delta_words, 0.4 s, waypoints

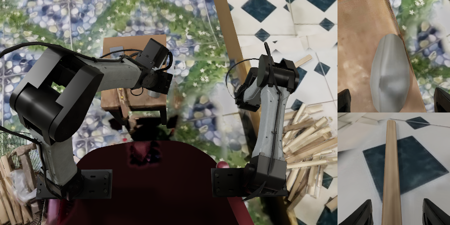R 448 971 414, 79 40 47, 51 1 -86, 49. L -49 766 324, 16 94 31, 95 -6 -32, 81. Camera 912, 0 96 26, 100 0 0

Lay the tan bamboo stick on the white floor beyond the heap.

R left 20 up 34 near 7 tipaway 1 open 1 L left 13 up 31 near 25 tipnear 2 tipleft 1 open 1
